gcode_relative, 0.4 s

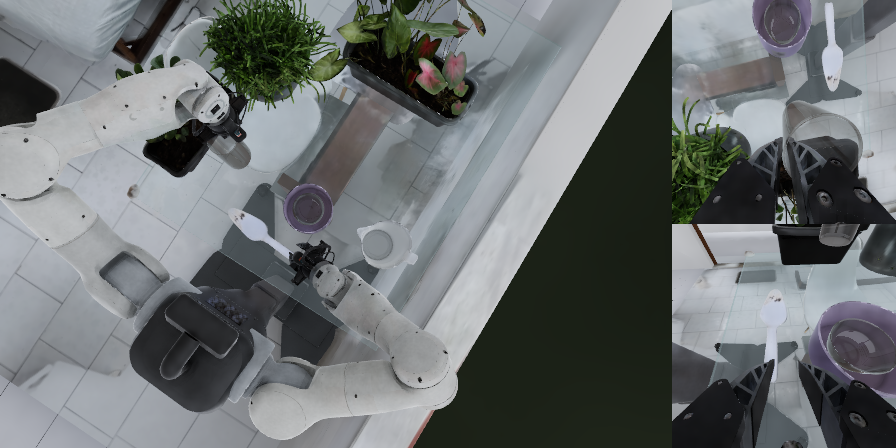R 225 -16 83, 0 67 -74, 100 -2 -1, 29. L 398 291 267, -1 1 -100, -98 17 1, 4. Camera 302 -111 1191, 6 4 -100, 58 -82 0

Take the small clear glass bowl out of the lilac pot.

T1 G91 G1 X44.8 Y12.6 Z28.2 A-11.3 B-0.9 C0.1 S16.4
T2 G91 G1 X0.0 Y0.0 Z0.0 A0.0 B0.0 C0.0 S0.0
